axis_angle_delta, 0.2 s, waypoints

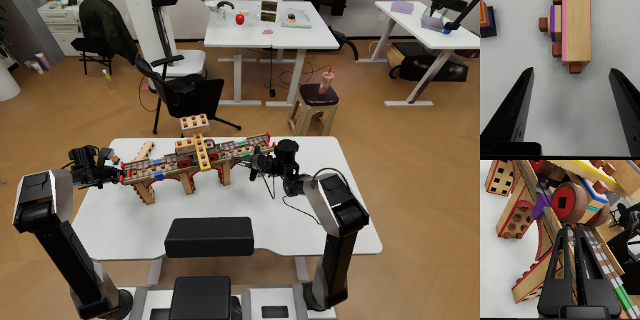R 375 -61 227, 28 96 -5, 80 -20 56, 5. L 459 405 69, 71 -17 -69, -24 -97 0, 64. Camera -86 -54 804, 62 -4 -78, -4 -100 1

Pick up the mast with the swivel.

right position: 0.0 0.0 0.0; rotation: -0.30 0.93 0.20 0.1; gripper: 0.5
left position: 0.2 -0.1 -0.9; rotation: 0.05 1.00 0.00 0.9; gripper: 6.5
